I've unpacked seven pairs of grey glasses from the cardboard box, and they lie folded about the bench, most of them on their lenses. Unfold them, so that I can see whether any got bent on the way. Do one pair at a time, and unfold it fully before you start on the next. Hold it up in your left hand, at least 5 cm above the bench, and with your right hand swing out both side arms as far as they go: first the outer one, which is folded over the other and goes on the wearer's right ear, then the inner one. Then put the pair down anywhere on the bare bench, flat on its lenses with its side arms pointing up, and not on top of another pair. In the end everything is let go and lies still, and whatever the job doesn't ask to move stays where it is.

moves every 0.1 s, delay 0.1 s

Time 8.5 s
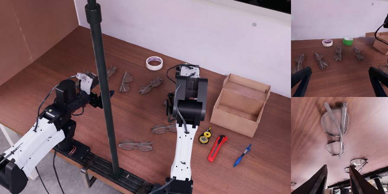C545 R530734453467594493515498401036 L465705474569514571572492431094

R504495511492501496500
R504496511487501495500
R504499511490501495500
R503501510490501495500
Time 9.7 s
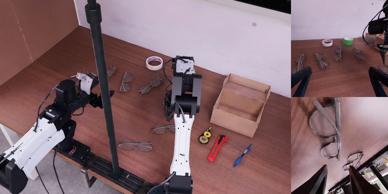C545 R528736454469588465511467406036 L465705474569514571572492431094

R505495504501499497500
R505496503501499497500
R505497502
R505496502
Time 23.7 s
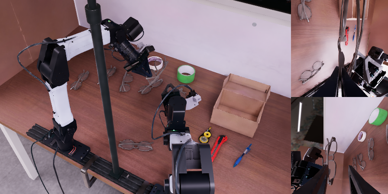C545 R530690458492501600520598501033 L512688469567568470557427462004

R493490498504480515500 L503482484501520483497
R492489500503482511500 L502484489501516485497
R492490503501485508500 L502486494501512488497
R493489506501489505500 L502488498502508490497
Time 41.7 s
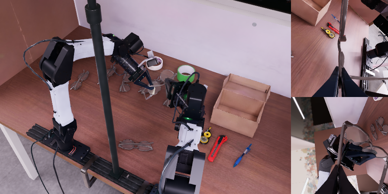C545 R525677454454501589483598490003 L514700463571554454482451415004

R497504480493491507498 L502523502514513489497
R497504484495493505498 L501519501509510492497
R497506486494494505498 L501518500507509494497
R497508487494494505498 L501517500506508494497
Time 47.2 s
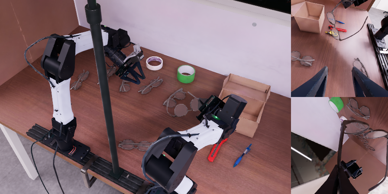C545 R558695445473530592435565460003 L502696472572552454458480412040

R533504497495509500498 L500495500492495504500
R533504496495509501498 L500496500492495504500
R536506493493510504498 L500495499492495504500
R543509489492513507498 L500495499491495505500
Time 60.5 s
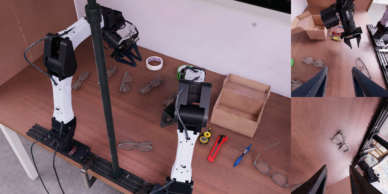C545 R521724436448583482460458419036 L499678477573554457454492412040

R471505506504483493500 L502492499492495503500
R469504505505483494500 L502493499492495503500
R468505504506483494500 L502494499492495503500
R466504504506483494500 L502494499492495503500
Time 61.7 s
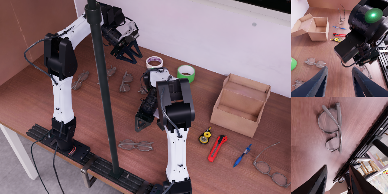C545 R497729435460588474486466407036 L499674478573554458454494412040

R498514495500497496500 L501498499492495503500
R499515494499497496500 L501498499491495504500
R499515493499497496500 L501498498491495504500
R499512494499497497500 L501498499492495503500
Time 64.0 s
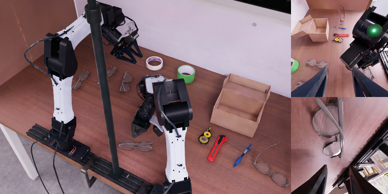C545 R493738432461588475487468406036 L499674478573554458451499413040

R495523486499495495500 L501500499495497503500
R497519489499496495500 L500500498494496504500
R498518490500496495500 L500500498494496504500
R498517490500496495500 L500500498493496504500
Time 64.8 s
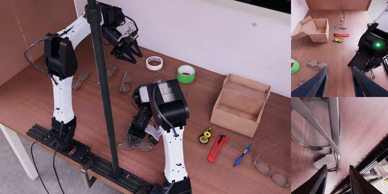C545 R490746428463589474489468406036 L499674478573554458451500413040

R501504497499499499464 L500500498493496504500
R502504497499499499489 L500500498494496504500
R502504497 L500500499494496504500
R501505497 L500500498493496504500
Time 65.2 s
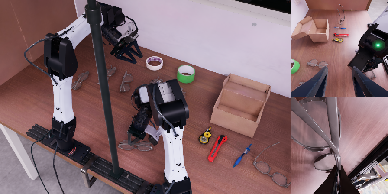C545 R490746428463589474489467406005 L499674478573554458451500413040

R501505497 L500500498493496504500
R501497501502497497496 L501499499493496504500
R501490506505496497496 L501498498492495504500
R504479509507496497496 L501499498492495504500
R506468512508496498496 L501500497492495504500
R509457519514493500496 L500502490490494508500
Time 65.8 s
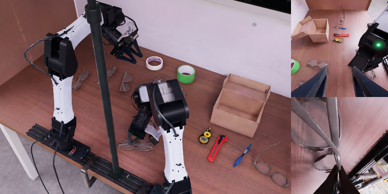C545 R491743427464589471489465407005 L499674478573554458451500413040

R511451524520490502496 L498505484489493512500
R515459524524488503496 L498508481486491515500
R516470521525486502496 L498509480485489517500
R517477520525484501496 L497508480485488518500
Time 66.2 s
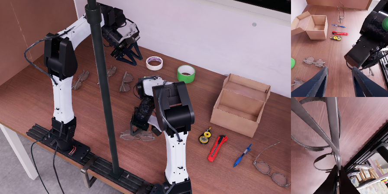C545 R493733432462591482495478403005 L499677476571556457453492412040

R517480518525484500496 L496509481484487519500
R518481516525484498496 L496510481484486519500
R518480515526484497496 L496510482484485519500
R519479515526484496496 L496510482485484519490
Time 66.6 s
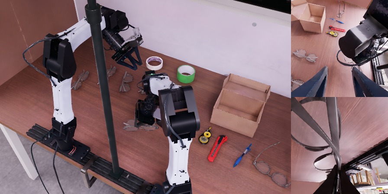C545 R497726439459591501508505400005 L499680472566561456463476410040

R520479514525484495496 L496510482485484519490
R521478514525484494496 L495510482485484519495
R520478514525484492496 L495510482486483519500
R520477513526485491496 L495510483487483519500
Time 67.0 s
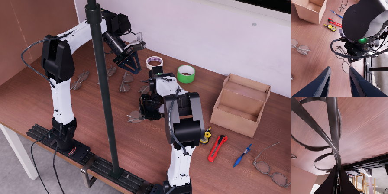C545 R502720445459589518519527406005 L499684469561566457476463410031

R520476512526485491496 L494510483487483519500
R521476510525486490496 L493510484487482519500
R520475510525486489496 L493511484488481519500
R520475509524487488496 L495513484488481519500
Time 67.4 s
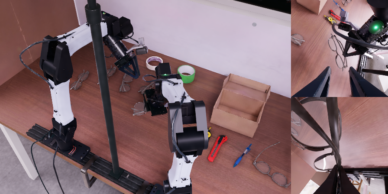C545 R507714449459585534531548418005 L499687466557571457491454412031

R519476509523487488496 L495514484488481519500
R515483506518490489496 L495511487490484516500
R512489504513493490496 L497512488491486513500
R510493502509495492496 L500511488493488510500
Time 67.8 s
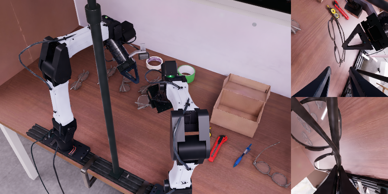C545 R510708452460580545540559430005 L499691464553574458504448415031

R510493503508497493496 L500511486492489509500
R510492503508497493496 L500509486493490509500
R509491502508497494496 L499507488493491508500
R508492502507498494496 L499505489494491507500
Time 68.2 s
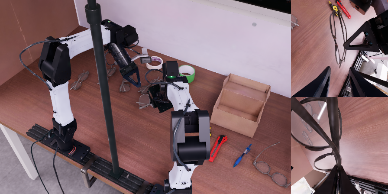C545 R512708453461579547544561433005 L500695462551575457510445417031

R507493501506498494496 L500505492496492506500
R506493501506499495496 L502504493497492504500
R506493501505499495496 L502504493498493504500
R505494500505499495496 L499502492497493505500
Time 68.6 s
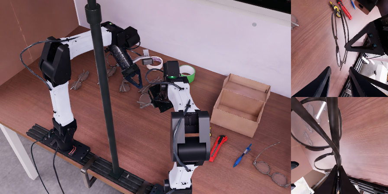C545 R512707453461579548544561435005 L502697463552575459511446417031

R505494500505499495496 L497500492496494505500
R506494500505499495496 L496500493496494505500
R505494500505499495496 L496500493497494504500
R505494500505499495496 L496500492497494504500
R505494501505499495496 L496500492497494505500
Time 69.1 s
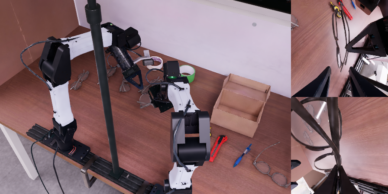C545 R512707453462579548544561435005 L502697462552575459512446417031

R505494501505499496496 L496499492496494505500
R505494501505499496496 L496499493496494504500
R505494500504499496496 L496498493497494504500
R505494500504499496496 L497499492496494504500
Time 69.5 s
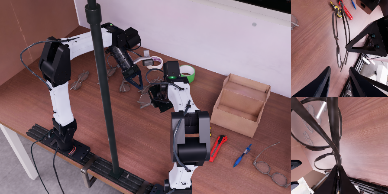C545 R512707453462579548544561435005 L502697462552575459512446417031

R505494500504499496496 L497499492496494504500
R505494500504499495496 L496498492496494504500
R505494500504499495496 L496499492496494504500
R505494500504499496496 L497499492496494504500
R505494500504499496496 L497499492496494504500
R503496500503499497496 L501503489496496502500
R501499500501500499496 L504507486495498500500
L505513483492497501500
R502499500 L505515480490495502500
R502499500 L504514480489494503500
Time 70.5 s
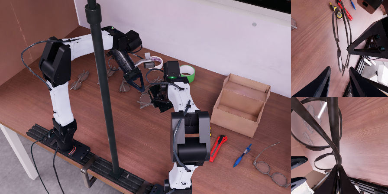C545 R512707453462579548544561434005 L505701461554573458508446416031

R502499500 L502512480489493505500
L501508482489493505500
L501507482490493506500
L500505484491493505500
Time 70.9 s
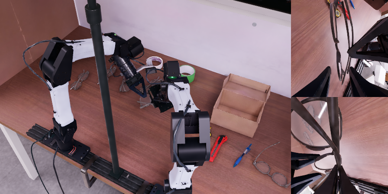C545 R512707453462579548544561434004 L506705458554571455509442419031

L499505485491493505500
L499504492493493505470
R501498500 L499504499495493505470
R501498501 L499503499495494505491
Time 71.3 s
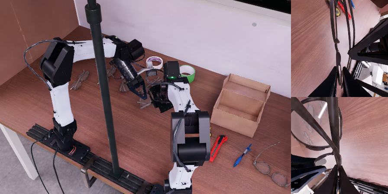C545 R512707453462579548545561435004 L507707458554570454512440421004

L499503496496496505500
L499503496496496504500
L499503496496497504500
R501495501503501497497 L500499494497494506497
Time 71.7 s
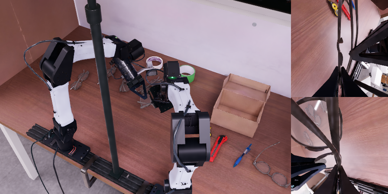C545 R512707453462579548545561435004 L507707458554570454513439422004

R501491500506502495497 L500495493497491507497
R504488500511505492497 L503490497497484510497
R508484501514508490497 L505486502497478512497
R510483503515511490497 L507485506496473515497
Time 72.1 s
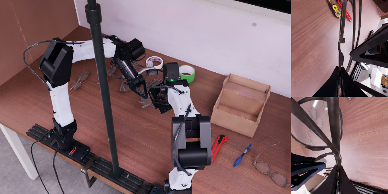C545 R514705453467576556546565439004 L508705457555572457516441421004

R512485504515513490497 L507488508493468518497
R512488503514514491497 L506495509491465521497
R511489502514514493497 L506499509490463522497
R512489502514515495497 L506501511490461523497
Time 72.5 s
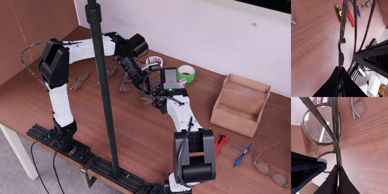C545 R517701454480568570548570446004 L510702459555576465533442425004

R512490502513515496498 L508503512491462523497
R513491503513516498498 L509503510492465521497
R513492503513516499498 L509502510493466519497
R513492504514516500498 L509500509495467518497
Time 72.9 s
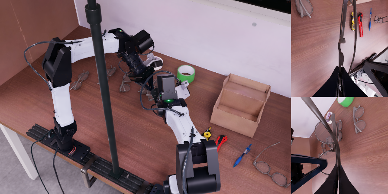C545 R522698455494556583546575452003 L513701464550583476561447442004

R514492504514516500498 L510499508495468517497
R513493504512516501498 L510500507496470515497
R512494503510515502498 L509501505496472514497
R509496503507512502498 L507502502496476512497
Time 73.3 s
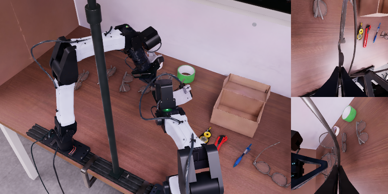C545 R526696456507543590541581458003 L516700468543589484579455459004

R507498503505510502498 L506502501497480510497
R505500504502507503522 L503502500498485506497
R503503504501504504522 L501503500498489504497
R501504504500503503514 L499503500498490503497
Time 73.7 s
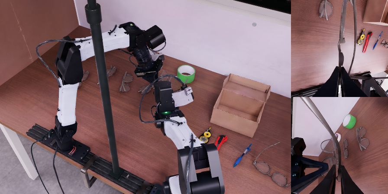C545 R529695457514537592537584460024 L518699469539591487586459469004

R498506503498501502500 L499503500498491503497
R497505497 L500503498498491504497
R496500493499501501500 L501504496498490505497
R496496485 L500499498498491503497
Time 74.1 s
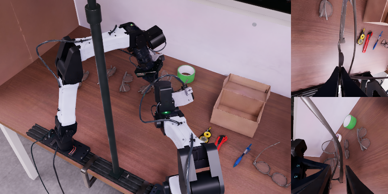C545 R529695456515538591536584459024 L518699469539591487586459469004

R494492480 L499494501498492500497
R496496484503499505500 L498482506499494495497
R498499491505497508500 L496470509501495490497
R499505499506494511500 L493461514502498485497
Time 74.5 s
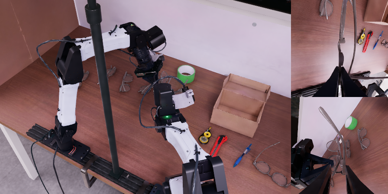C545 R529691451514533593534587465024 L517699470540591486585458469004

R498507505508491513500 L491453514502501481497
R494511508508487514510 L488458506500505481497
R489515510506484514510 L487468497497509482497
R484512510506482514505 L489477487495512483497
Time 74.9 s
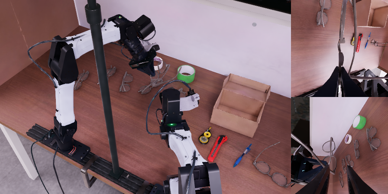C545 R531690453506519598525595480034 L514689475554583485574444463004

R481510510505480515500 L490484479493513484497
R482504506506479514500 L494487474492514484497
R484500504507479514500 L496487472492514484497
R485495500508478512500 L498489472492513483497
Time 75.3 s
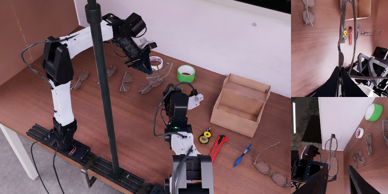C545 R530687457490505599516599497034 L512686471563572472557432454004

R486494497508478511500 L499490473491513483497
R485491500506481508500 L499490477492510486497
R484492504504483506500 L500489482494507489497
R486491506502486504500 L500489486495503491497
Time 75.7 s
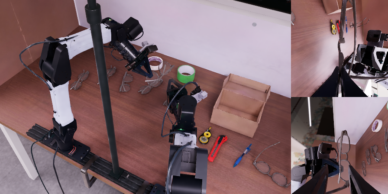C545 R529682457476491597508599512034 L513685466569561460539423449004

R490489507502490503500 L498490488495501494497
R492485507503492503500 L497491489495500497497
R493486509503494502500 L496492491495499499497
R493493510500495502500 L496493492495498500497
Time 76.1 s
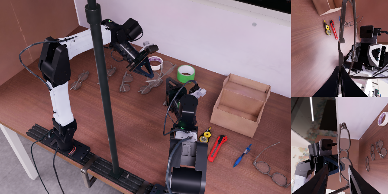C545 R527680458470488595506599515034 L513684464571556457531421447004

R493497511499496502500 L496494493495497501497
R492497512499496502500 L496495493494497501497
R493496511499497502500 L496495494494496502497
R492495508499497502500 L496495494494496502497
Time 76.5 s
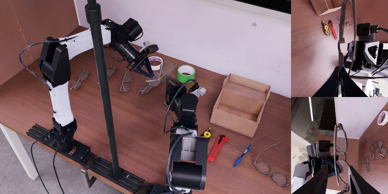C545 R527682459470490595505599512034 L513683464571556457530421447004

R492495506500496502500 L496496494494496502497
R494495506500497502500 L496496494494496502497
R494495506500497502500 L496496494495496502497
R494494506500497502500 L496496494495496502497
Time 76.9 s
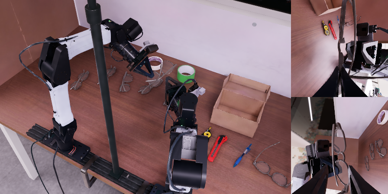C545 R527682460470490595505599512034 L513683464571555457529421447004

R494494506500497502500 L496496494495496502497
R494494506500497502500 L496496494495496502497
R494494506500497502500 L496496494494496502497
R494494505500497501500 L496496494495496502497
R494495504 L498497496495497502497
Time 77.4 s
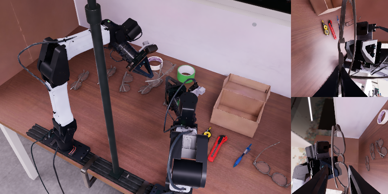C545 R526681461469490595504599512034 L513682463572555457530420447004

R495497502 L499499497495497503497
R496499502 L499500498495497503497
R496499502 L499499498495497503497
R496499502 L499499498496497503497
R496499502 L499500498496497502497
R496500501 L499499498496497502497
R496500501 L499500498496497503497
R496500501 L499499498496497503497
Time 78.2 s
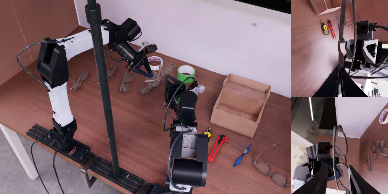C545 R526681461469489594504599513034 L513682463572555457530420448004

R496500501 L499499498496497502497
R496500501 L499499498496497502497
R497499501 L499499498496498502497
R498499501 L499499498496498502497
L499499498496498502497
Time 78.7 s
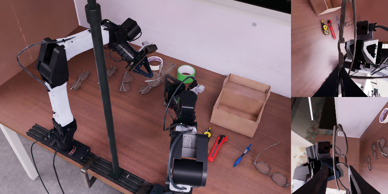C545 R525680461468489594504599512034 L513682463572555457530420448004

L499499498496498502497
L499499498496498502497
R498499503501500499500 L500500498498499502497
R498498506502501498500 L500500499499500501497
R497496509503503498500
R497493511505504497500
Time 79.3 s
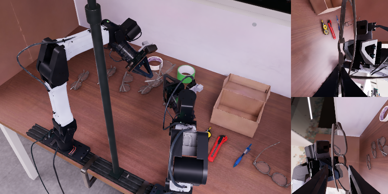C545 R523681463466490594504599512034 L512682463572555457530420448004

R498492511505505497500
R500493511505506497500
R502494509504506497500
R504495507504506498500
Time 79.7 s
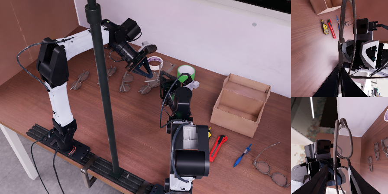C545 R521679466468487594505599515034 L512683463572555457530420448004

R504494504503505498467
R505494502503504499467
R504491500503503499489 L501501498
R505496500501503500500 L503498497
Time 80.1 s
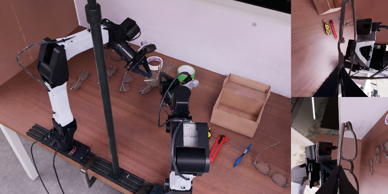C545 R521679467469486594507598517003 L512683464572556458532420449004

R505496500501503501500 L503498497
R505496500501503501500 L503498497
R506495496500501502498 L502501497503503496497
R507493491499500503498 L502503497505505494497
R507494485496497505498 L501510496511509490497
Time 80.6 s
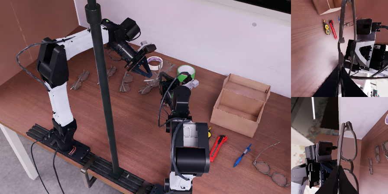C545 R521679466469487594507599516003 L512683464572555458531420449004

R505495480494495508498 L499515496516512487497
R502494478493493510498 L497518497519513486497
R500493477493492511498 L496518498521514486497
R499493477493491511498 L496519498521514486497
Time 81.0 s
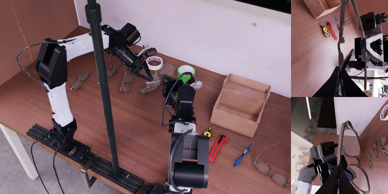C545 R523678461465493594502600508003 L513688463574552456514425435004

R498492477493490511498 L497519499522514485497
R497492476493490511498 L497520499522514485497
R496492476493490511498 L497520500522514486497
R494493476493489511498 L497522501521514486497
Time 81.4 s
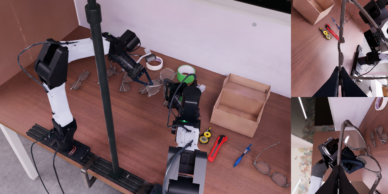C545 R524678454459499591493600498003 L513694462574549455493438422004

R494494476493489510498 L498525503520514487497
R494495483495491508498 L498521503515510491497
R493497482495491508498 L498520503515510490497
R493498482494491508498 L498520502515510490497
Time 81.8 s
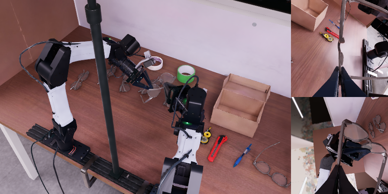C545 R523677449453502588486599490003 L513698462575548455477455414004

R494498484495492507498 L498518501513508492497
R493499485495492507498 L498516502512507492497
R494500486495493506498 L498515502511507493497
R495500487495494506498 L498513501510506494497
